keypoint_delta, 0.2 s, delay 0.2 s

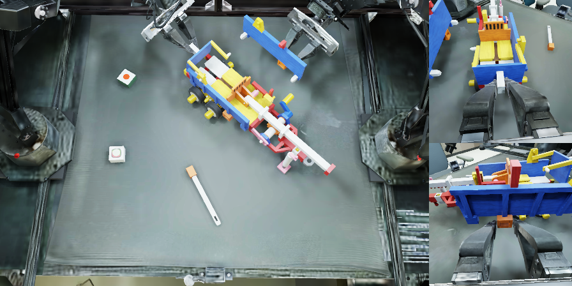R 188 886 565, -70 28 -66, -68 2 73, 24. L -52 860 582, 64 45 -62, -70 3 -71, 11. Camera 993, 0 93 35, 100 0 0

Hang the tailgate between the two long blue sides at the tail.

R468506491490509516520506480 L500500500508500508492500492
